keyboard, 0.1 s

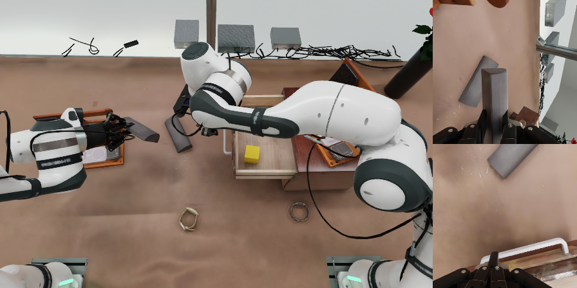R 14 816 456, 15 99 -8, 34 2 94, 0. L -279 814 468, 61 58 54, 19 -77 61, 23. Camera 1021, 2 89 45, 100 -2 0

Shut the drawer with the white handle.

R> f12 w4 q3 l1 L> a13 f7 w2 k2 q2 j1 x23
